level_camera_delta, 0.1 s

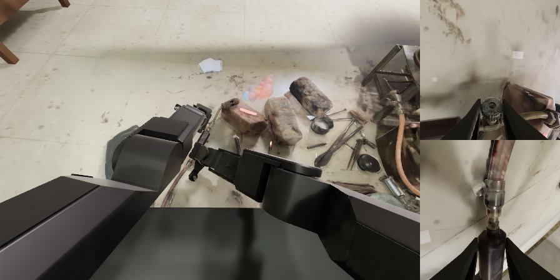R -61 722 344, -39 77 51, -80 -55 23, 33. L -31 665 472, 16 84 52, 45 -53 72, 27. Base. Camera 765, 0 87 49, 100 1 0

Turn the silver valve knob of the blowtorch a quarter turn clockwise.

R500500500500500500467 L494509493507505496490 B500500500
